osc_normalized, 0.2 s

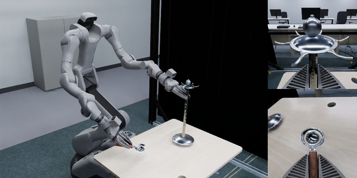R 472 -381 87, 62 34 -71, 23 -94 -25, 21. L 685 -29 336, 91 -25 -34, -26 -97 0, 18. Base. Camera 1266 -1551 970, -51 79 -34, 84 54 0

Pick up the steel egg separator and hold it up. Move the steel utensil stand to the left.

[0.005, 0.059, 0.023, 0.047, 0.013, 0.001, 1.00, 0.016, 0.058, 0.002, -0.001, 0.000, 0.033, 1.00, 0.000, 0.000, 0.000]
